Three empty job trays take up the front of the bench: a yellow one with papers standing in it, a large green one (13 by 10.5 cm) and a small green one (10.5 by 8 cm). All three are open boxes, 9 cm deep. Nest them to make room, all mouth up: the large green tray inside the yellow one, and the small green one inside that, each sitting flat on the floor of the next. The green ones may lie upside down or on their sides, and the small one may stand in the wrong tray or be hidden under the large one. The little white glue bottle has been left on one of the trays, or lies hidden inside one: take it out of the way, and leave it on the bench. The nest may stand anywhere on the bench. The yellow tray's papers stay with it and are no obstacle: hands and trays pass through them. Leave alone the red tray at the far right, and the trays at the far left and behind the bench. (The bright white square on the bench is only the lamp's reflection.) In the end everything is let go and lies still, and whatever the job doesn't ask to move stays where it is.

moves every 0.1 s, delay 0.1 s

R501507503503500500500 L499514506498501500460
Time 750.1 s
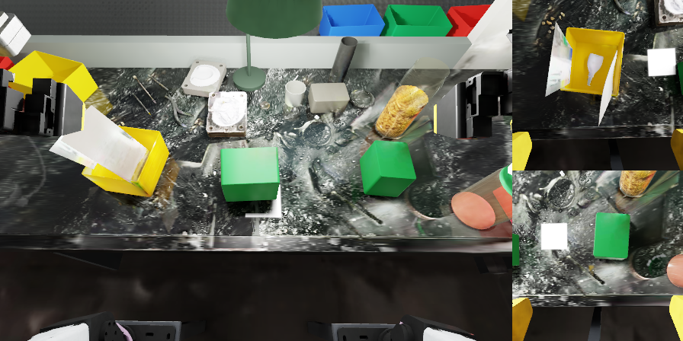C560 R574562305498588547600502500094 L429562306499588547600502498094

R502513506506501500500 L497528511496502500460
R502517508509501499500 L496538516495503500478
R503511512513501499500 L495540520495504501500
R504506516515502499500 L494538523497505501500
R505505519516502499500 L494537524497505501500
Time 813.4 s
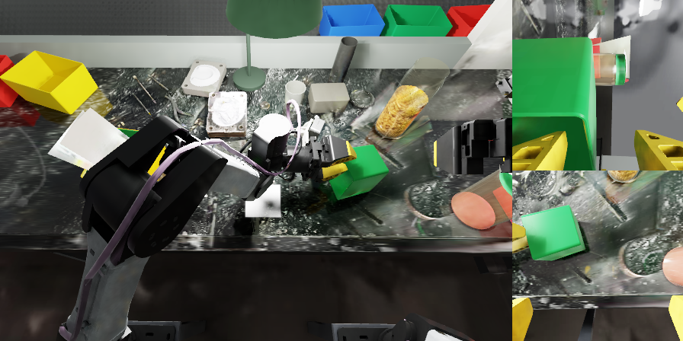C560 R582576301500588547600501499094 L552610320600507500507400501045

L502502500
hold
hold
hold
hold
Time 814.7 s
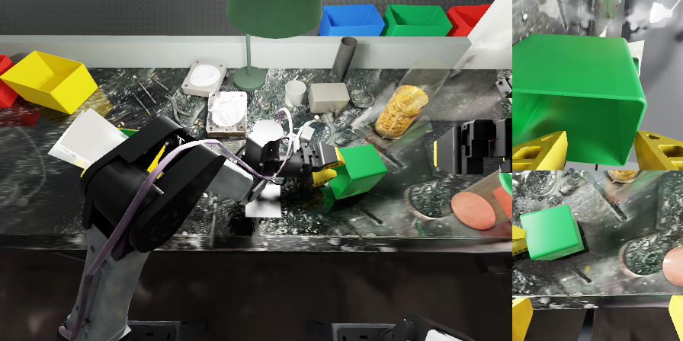C560 R582576301500588547600501499094 L548616320599511501510401507045

L483480498504502497500
L484481498505502497500
L485480497505502497500
L485480497506502496500
L487479497506502496500
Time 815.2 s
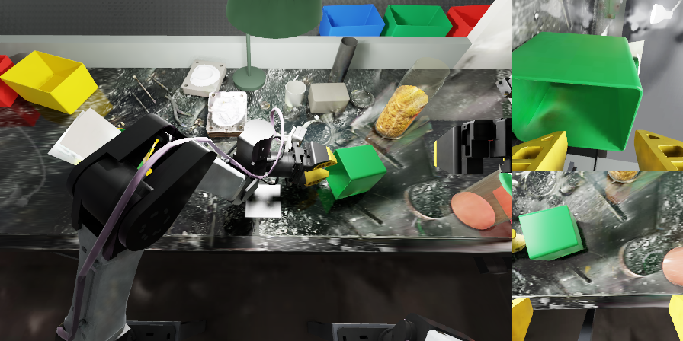C560 R582576301500588547600501499094 L543616320599511501511401509045

L490479497506502496500
L492479497506502496500
L494478497506502496500
L494479497506502497500
L494479497506502497500
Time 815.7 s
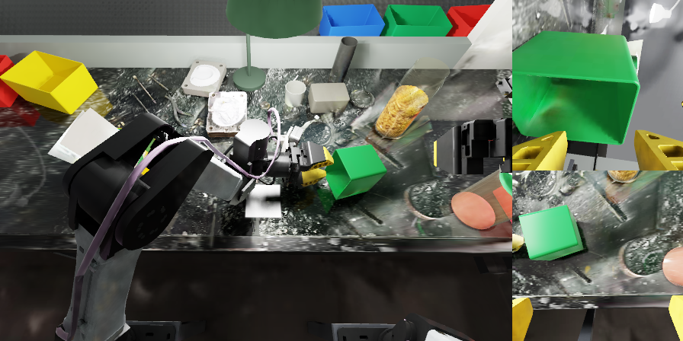C560 R582576301500588547600501499094 L542616320599511501510401508045

L495482499506502497500
L497490499504501498500
L498499499
L499503499
L500502499
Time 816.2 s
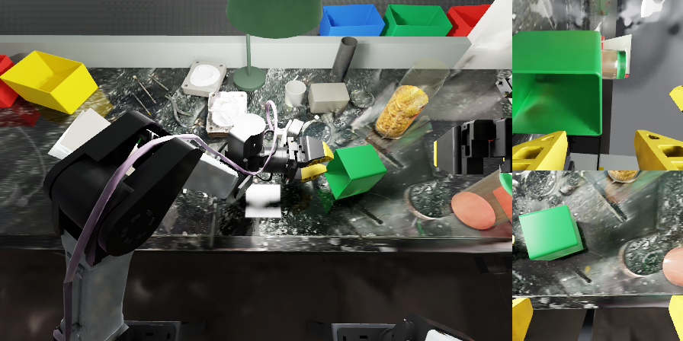C560 R582576301500588547600501499094 L540610319600507500507400503045

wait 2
L510502501
L517502501
L521503502
L523505503
L521511502497499502500
L518518503495499503500
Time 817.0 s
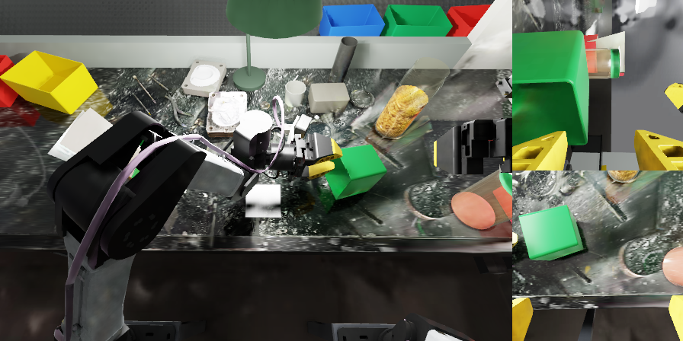C560 R582576301500588547600501499094 L545606319600505498505400498045

L516520504494498504500
L515521504494498504500
L515519503494498504500
L515518503495498503500
L512519503495498503500
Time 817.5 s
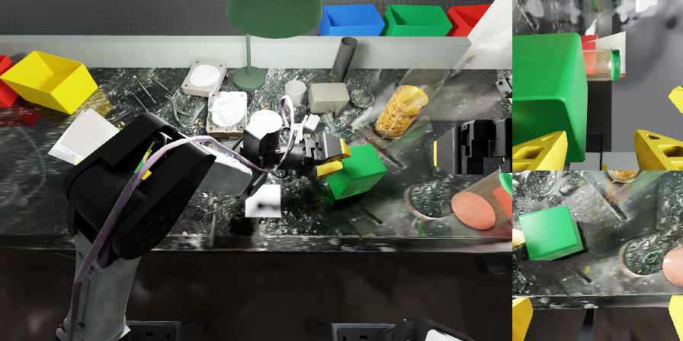C560 R582576301500588547600501499094 L549607319600505498505400498045

L509519503495498503500
L507518504494498503500
L507517504495498503500
L507517503495498503500
L505516502495498503500
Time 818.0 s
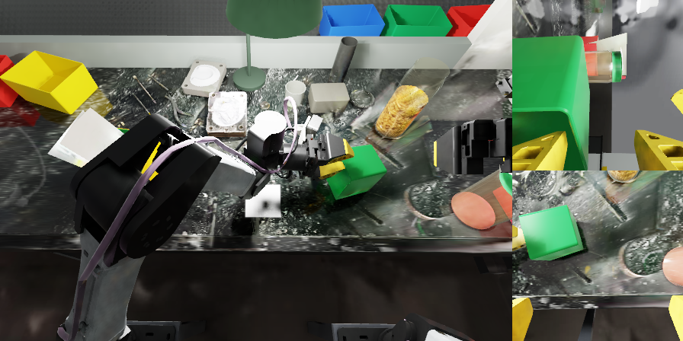C560 R582576301500588547600501499094 L550608320600506499506400499045

L503510500496499503500
L501503501
hold
L500498501
hold
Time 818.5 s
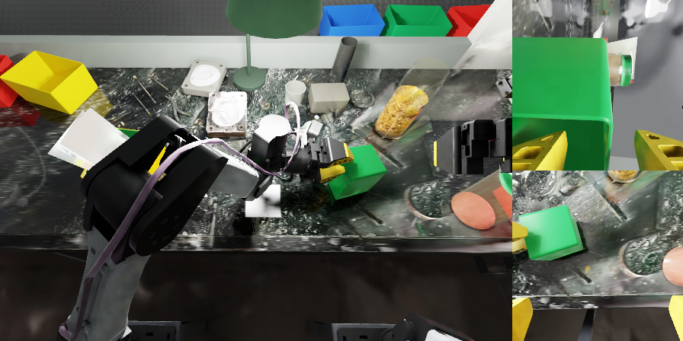C560 R582576301500588547600501499094 L551612320600509500509400504045

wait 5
L489498500
L481497501
L477497498
L479493498
L482485498504502497500
L485481496505502496500
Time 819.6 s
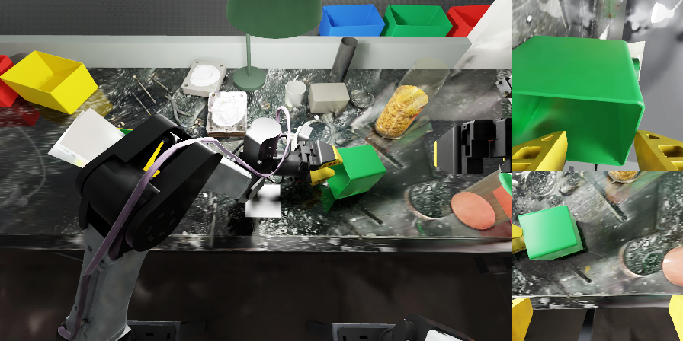C560 R582576301500588547600501499094 L547616321599511501511401508045

L485482495505503496500
L485483495505502497500
L486482496505502497500
L486482495505502497500
L486482495505502497500
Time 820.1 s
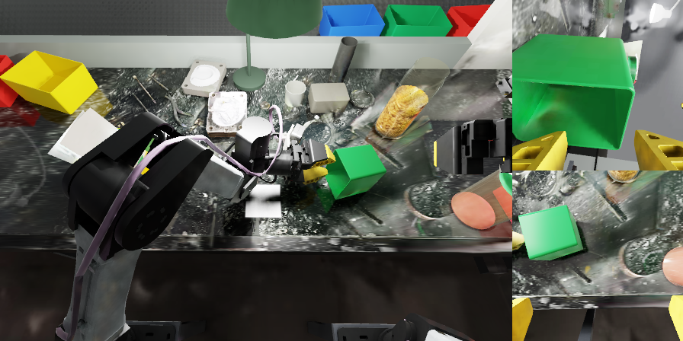C560 R582576301500588547600501499094 L542615321599511501511401508045

L488484496505502497500
L491485496505502497500
L494485496505502497500
L495485495505502497500
L495485495505502497500
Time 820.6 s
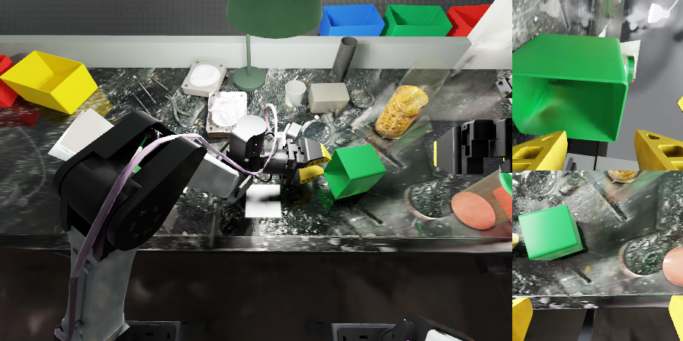C560 R582576301500588547600501499094 L540614321599511501511401508045

L495485495505502497500
L496487497505502497500
L497491499504501498500
L499497499
hold
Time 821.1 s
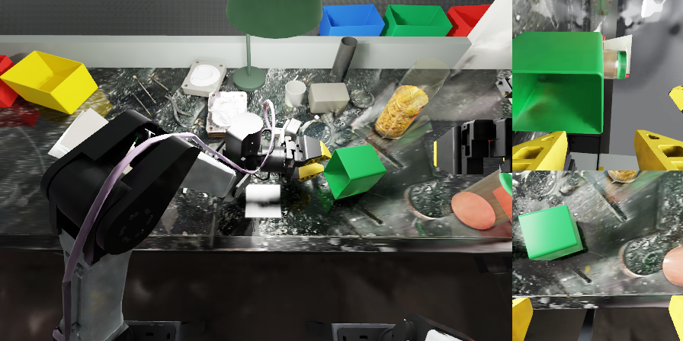C560 R582576301500588547600501499094 L539610320600508499508400503045

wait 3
L509502499
L517502499
L516501501
L520502502
L520507503
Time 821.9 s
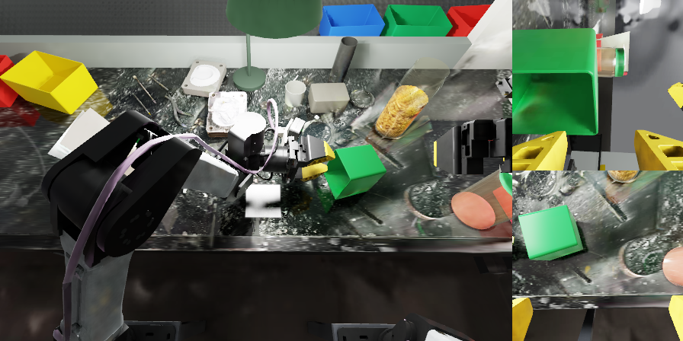C560 R582576301500588547600501499094 L541609319600507498507400501045

L520510504497498502500
L516514504496498502500
L514519504494498503500
L513522505494498504500
L514521505494498504500
